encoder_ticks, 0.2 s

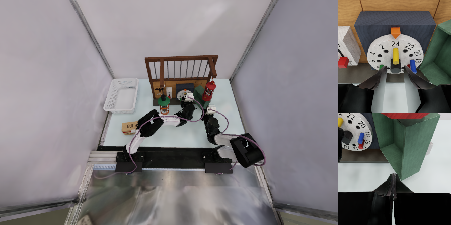R joints 23 70 7 61 19 1, 323 -228 139, 100 6 -5, 6 -100 -1, 0. L joints -60 130 84 43 -61 -3, 412 -95 160, 100 4 -2, 4 -100 1, 30. Camera -180 7 961, 50 2 -86, 1 -100 -2
2310,2849,2123,2742,2268,2063,0,1368,3525,3001,2540,1354,2019,30

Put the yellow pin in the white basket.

2310,2849,2123,2742,2268,2063,0,1372,3531,3006,2541,1359,2021,30
